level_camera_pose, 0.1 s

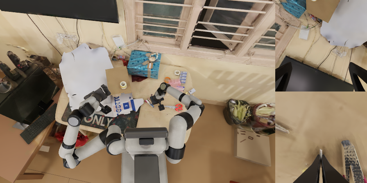R 128 1252 555, -1 100 1, -94 -1 -35, 3. L -238 798 430, -3 63 77, -84 40 -36, 89. Camera 1267, -2 88 47, 100 2 0
R532813389499600501406499465003 L440700357497563577416540464089

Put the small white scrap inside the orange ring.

R532808389499600502406500465000
